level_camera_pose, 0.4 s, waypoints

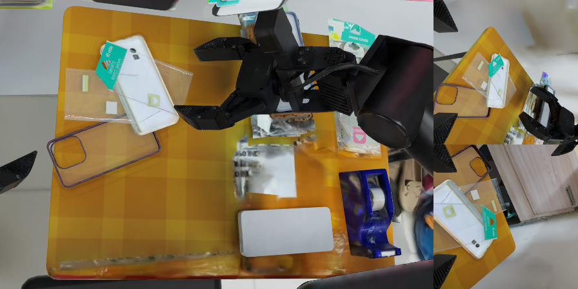R 165 815 274, -76 64 12, 32 21 92, 103. L -64 764 187, 62 62 49, 62 0 -78, 103. Camera 903, 26 94 21, 96 -27 0
R541704319424564512532521592103 L484691297562562549562500422103

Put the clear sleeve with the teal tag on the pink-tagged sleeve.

R534710323423563509526519595103
